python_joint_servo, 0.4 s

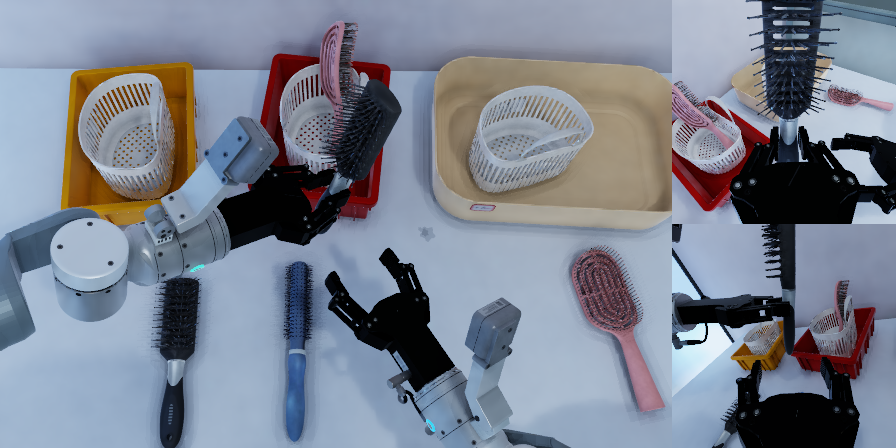R joints 60 56 -111 -127 58 -38 -45, 402 -42 193, 85 53 0, 50 -79 -35, 72. L joints -96 54 109 -113 -86 3 1, 477 -7 244, 51 -79 -34, -84 -54 1, 23. Camera 148 -2 852, 43 -1 -90, 1 -100 2
right.servo_j([1.054, 0.982, -1.939, -2.218, 1.019, -0.670, -0.789])
right.gripper.move(0.072)
left.servo_j([-1.677, 0.940, 1.908, -1.968, -1.506, 0.051, 0.009])
left.gripper.move(0.023)

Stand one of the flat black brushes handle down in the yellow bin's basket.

right.servo_j([1.082, 0.904, -1.902, -2.153, 1.097, -0.641, -0.788])
right.gripper.move(0.051)
left.servo_j([-1.677, 0.940, 1.908, -1.966, -1.506, 0.051, 0.009])
left.gripper.move(0.000)
